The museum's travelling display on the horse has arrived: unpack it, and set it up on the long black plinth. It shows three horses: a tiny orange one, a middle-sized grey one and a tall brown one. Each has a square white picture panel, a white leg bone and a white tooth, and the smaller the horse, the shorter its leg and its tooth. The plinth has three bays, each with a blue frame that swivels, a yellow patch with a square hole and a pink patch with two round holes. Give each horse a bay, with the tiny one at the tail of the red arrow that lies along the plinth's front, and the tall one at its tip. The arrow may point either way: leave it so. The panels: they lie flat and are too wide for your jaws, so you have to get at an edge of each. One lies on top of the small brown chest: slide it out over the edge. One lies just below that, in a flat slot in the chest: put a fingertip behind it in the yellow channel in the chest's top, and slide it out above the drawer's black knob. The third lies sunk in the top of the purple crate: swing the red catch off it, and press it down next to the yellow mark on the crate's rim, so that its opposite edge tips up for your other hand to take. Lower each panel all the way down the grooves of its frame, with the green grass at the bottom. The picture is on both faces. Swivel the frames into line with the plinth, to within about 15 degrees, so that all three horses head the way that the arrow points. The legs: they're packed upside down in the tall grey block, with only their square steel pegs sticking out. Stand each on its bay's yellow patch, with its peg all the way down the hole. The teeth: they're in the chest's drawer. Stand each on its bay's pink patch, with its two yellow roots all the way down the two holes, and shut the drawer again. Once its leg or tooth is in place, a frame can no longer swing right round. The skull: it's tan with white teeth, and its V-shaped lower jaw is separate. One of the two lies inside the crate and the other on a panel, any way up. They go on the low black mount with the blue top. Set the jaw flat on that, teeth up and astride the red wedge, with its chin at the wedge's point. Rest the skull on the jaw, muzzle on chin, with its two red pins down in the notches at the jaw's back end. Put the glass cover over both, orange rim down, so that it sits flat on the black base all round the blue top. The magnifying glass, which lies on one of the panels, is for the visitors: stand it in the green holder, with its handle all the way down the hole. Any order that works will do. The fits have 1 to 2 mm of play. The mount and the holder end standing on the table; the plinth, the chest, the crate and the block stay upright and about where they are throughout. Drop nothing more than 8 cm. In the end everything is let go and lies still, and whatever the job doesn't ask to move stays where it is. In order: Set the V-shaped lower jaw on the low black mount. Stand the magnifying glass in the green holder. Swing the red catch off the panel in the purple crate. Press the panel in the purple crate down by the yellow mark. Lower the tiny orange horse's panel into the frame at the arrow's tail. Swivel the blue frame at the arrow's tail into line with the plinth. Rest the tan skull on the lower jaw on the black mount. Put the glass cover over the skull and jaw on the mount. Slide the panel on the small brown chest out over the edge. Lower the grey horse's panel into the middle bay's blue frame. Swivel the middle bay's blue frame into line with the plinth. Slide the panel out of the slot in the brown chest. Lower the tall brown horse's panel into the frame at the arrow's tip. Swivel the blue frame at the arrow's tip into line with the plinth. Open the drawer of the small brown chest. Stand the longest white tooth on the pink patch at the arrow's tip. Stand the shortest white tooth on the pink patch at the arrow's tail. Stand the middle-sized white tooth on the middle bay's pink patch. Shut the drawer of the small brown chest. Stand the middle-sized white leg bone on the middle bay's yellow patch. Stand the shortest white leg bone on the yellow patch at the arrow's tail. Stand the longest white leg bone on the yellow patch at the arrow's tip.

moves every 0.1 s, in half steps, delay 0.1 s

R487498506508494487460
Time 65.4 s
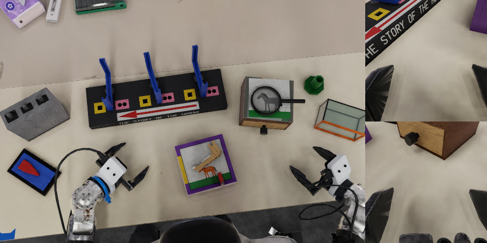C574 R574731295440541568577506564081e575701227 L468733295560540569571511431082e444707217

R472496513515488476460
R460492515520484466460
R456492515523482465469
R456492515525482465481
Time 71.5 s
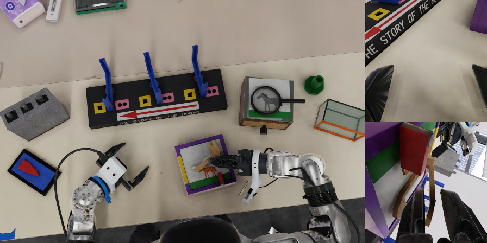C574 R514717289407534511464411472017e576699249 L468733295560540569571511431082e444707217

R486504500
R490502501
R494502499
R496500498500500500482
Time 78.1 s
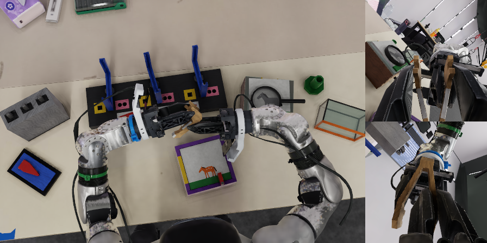C574 R500690302400505492503437423006e570689269 L503687312594493533516424437038e451702259

hold
hold
hold
hold
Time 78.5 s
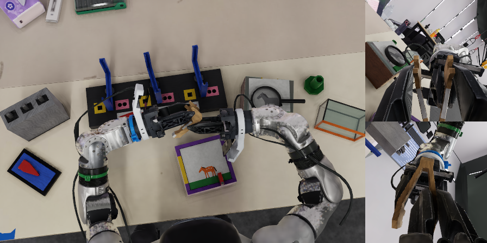C574 R500690302400505492503437423006e570689269 L503687312594493533516424437038e451702259

R498500500500500502516
R498500500500500500516
R500500500500500500512
L496498501
L496498501
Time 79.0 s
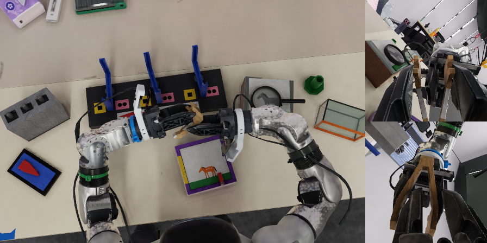C574 R499690302400504492503437422020e570689269 L504687311594493532516424437038e451702259

L498498502
hold
R525510493
R550518486
R554520501497510492500 L469512502497488506490
R542516515496520485500 L443524505495476511490
R526510519496518485500 L445522501497478512490
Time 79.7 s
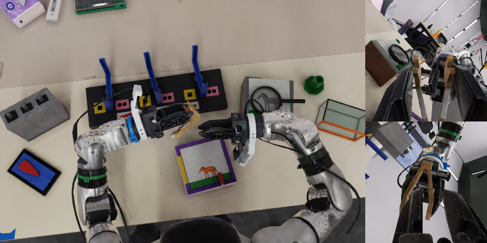C574 R507693301400508495498435424020e574688265 L500689312593496537521424439038e450703257

R522510519492520483540 L446518497497476512490
R521510523491524479540 L438522498496472516490
R520506519492520483540e513476494 L446518497496478514490
R520506519490522483526e513476494 L444516497498476514490
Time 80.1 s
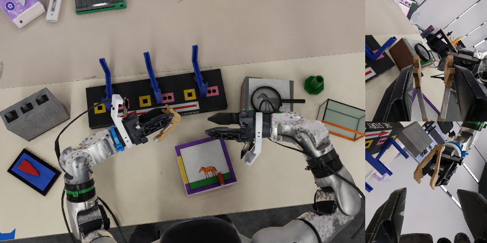C574 R511695305402520507481433428060e577685264 L490694312585505552537424446038e446705251

R520512521489524478514 L438522494496472516490
R514508516490518483505 L448518496497478512490
R516508516490520481500 L446516495496476514490e476496465
R522510519491526477500 L438522494494472515490e477496459
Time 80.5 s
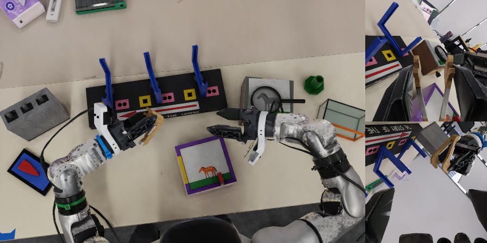C574 R514697308407532518465433435079e578681263 L480698312576514563551427455038e443706245

R518508514492520483500 L450516494497476512490
R518506514492520483500 L450512496497476512490
R524508521493526479500 L436518494494470517490
R520508517492522483500 L448516494494478513490
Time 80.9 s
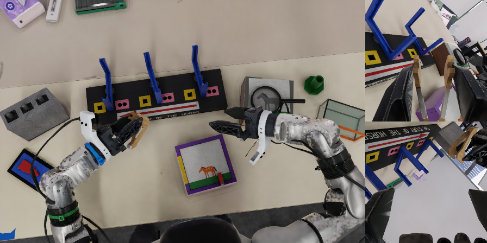C574 R518698311415544528448436443079e579679262 L470702311563523574564431467038e441705239

R520510515492522483500 L446514493496476514490
R526512519491526479500 L436520492494470515490
R533514522489532472500 L419526488491462521490
R535516523487534472500 L415524487491460523490
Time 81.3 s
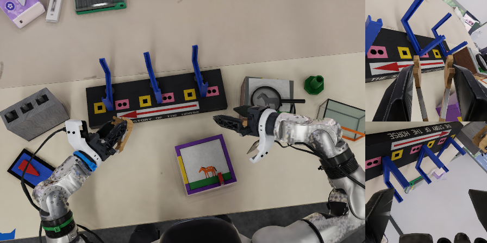C574 R522700314426556537433441455079e580676262 L460706309548532582574436481038e440706234

R535518523487536472500 L415524487491460523490
R536516521489538474500 L415524485491460523490
R538516521489538474500 L413526483489460523490
R542516519489538474500 L414526481489460523490
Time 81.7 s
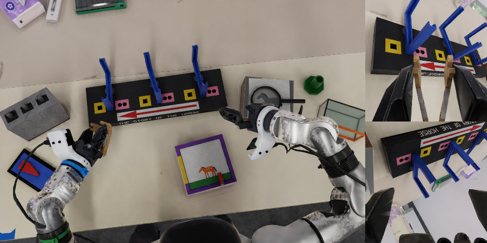C574 R528702317446570547416453473079e580673263 L446711307524541588584445502038e439706229

R542516519489538474500 L414524479489460523490
R540516515489538474500 L414524477487458525490
R540514515491538475500 L414524475487458525490
R541514513491538475500 L417524473487458523490
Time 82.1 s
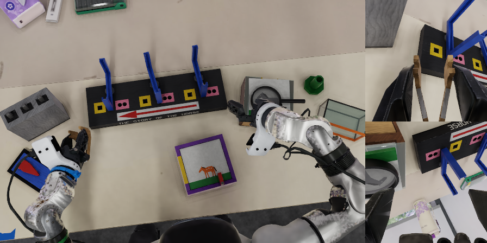C574 R535704320469579552406466495079e579672265 L432715304498549587587457526038e440706226

R541516513491540473500 L415524471487458523490
R541514511493540473500 L417522470487458523490
R541512509493540473500 L418522466487458523490
R545510510495540473500 L418522464485458522490
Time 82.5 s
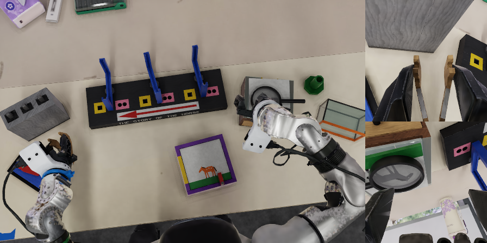C574 R541706322494585553403482517079e577673268 L419718300472552581583470548038e441707225

R541508507497538473500 L420522460485458522490
R542506505498540471500 L422522460485458522490
R528502503500526480500 L429520459485458522490
R516500504501514490500e497480506 L434518460485462520490
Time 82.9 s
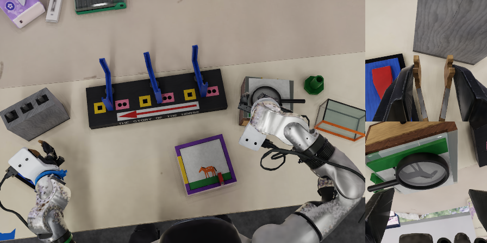C574 R546708322517586549407497537079e574674271 L406721295448553567572484568038e442708225

R512500503503506494500e502474500 L451512470488472515490
R508502501 L459510473490476513490
R502510498 L465510473490480513490
L469510474491480511490
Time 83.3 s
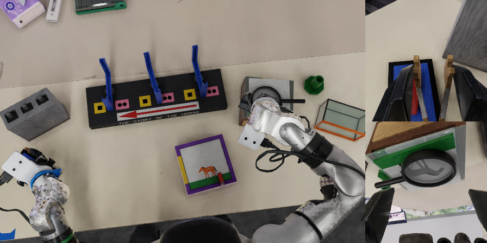C574 R548708322522585549408500540079e574671271 L399723290434552555560493579038e443709226

R503498504 L474508479493484511490
R501498504e500478500 L478508481493486509490
R502498502e500474500 L482506484495490507490
R502504498 L485510488495492505490
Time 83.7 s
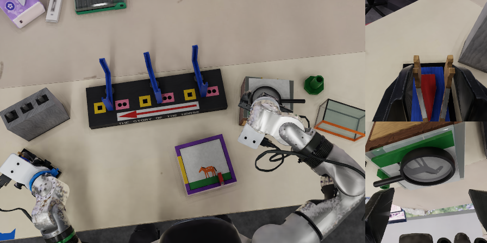C574 R548707323522584550409500541079e574670272 L395724288428550547554498584038e444709226

R499510494 L487512494498496504490
L488516497
L490510497
L493504495
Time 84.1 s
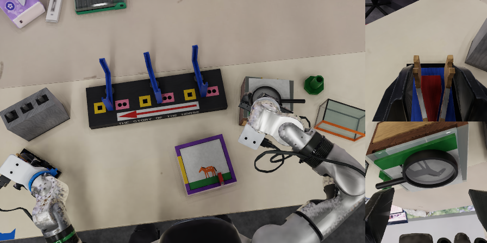C574 R548708323523584549409501541079e574669271 L393726287426550546552498585038e444709226

Re500486500 L497502496
Re500486500 L497500496
L497500496
R502504498 L497500496
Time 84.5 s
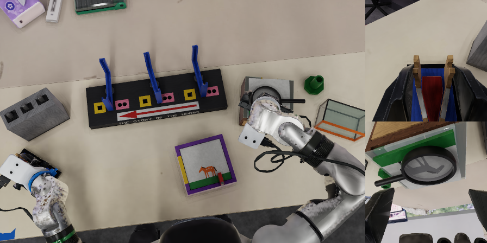C574 R548707323522584549409500541079e574667271 L393727287426550545552499586038e444709226

L499500496
hold
hold
hold
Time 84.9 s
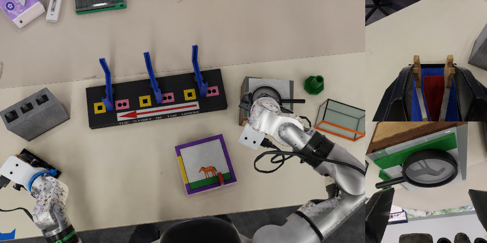C574 R548708323522584549409501541079e574667271 L393727287426550545552500586038e444709226

hold
hold
hold
L502504502498500502490
L504506502
